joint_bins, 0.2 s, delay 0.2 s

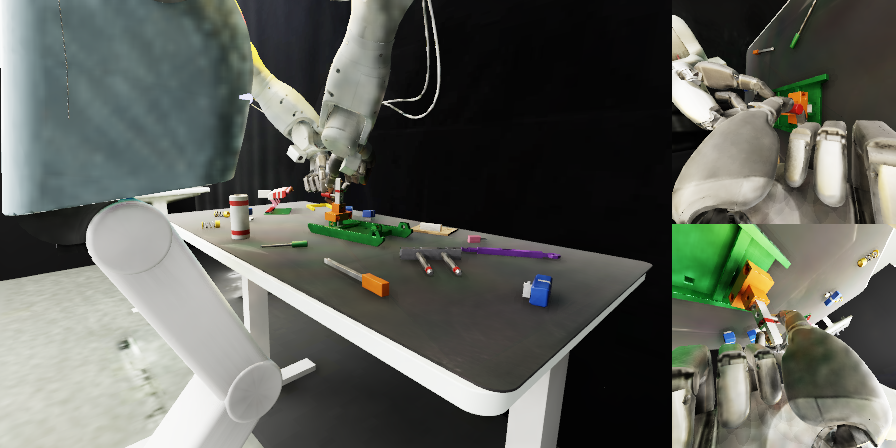R joints 108 -19 -51 95 -49 -28 -16, 464 25 114, -2 49 -87, -100 -5 -1, 36, tips -39 -73 203, -34 -115 202, -18 -75 101, 2 -78 93, 20 -85 82. L joints 102 -14 -62 57 -1 39 -3, 456 69 96, -67 -58 -47, 49 13 -86, 11, tips -41 91 191, -42 110 193, -21 77 100, 0 79 94, 18 86 83. Camera -139 -683 200, 63 75 -19, 77 -64 0

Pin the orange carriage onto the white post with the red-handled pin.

122 125 126 123 125 126 138 116 127 130 129 127 126 129 128 128 128 128 128 128 128 128 128 133 126 127 138 122 116 132 0 128 128 128 128 128 128 128 128 128 128 128 128 128 128 128
